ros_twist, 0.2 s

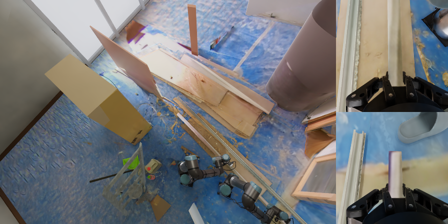R -123 -830 47, -11 -15 -98, -82 57 0, 43. L 315 -205 41, -9 -10 -99, -81 58 1, 44. Camera -1 7 2595, 30 25 -92, 25 -95 -17

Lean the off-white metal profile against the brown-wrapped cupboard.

right_twist: {linear: {x: 0.000, y: 0.001, z: 0.015}, angular: {x: 0.00, y: 0.00, z: 0.00}}
right_gripper: {position: 0.003}
left_twist: {linear: {x: 0.003, y: 0.001, z: 0.020}, angular: {x: 0.00, y: 0.00, z: 0.00}}
left_gripper: {position: 0.003}
